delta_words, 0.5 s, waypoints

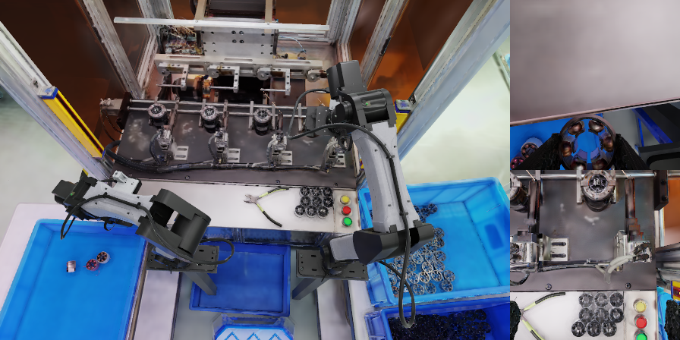R 197 648 469, 2 88 47, 100 1 -7, 94. L -355 862 314, 6 96 28, 97 1 -24, 35. Camera 1076, 1 88 47, 100 -1 0

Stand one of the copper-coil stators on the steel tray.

R right 0 L right 136 up 17 away 86 tipaway 18 cw 10 tipright 4 close 11
